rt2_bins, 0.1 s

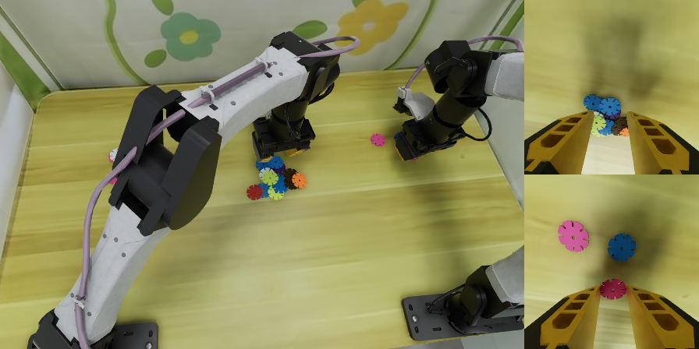R 316 -310 29, 2 0 -100, 24 -97 1, 32. L 327 -21 34, -3 5 -100, 20 -98 -6, 42. Camera -5 69 621, 44 -8 -90, -9 -99 5

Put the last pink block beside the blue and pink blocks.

0 128 128 128 128 128 128 185 128 128 129 127 128 128 140
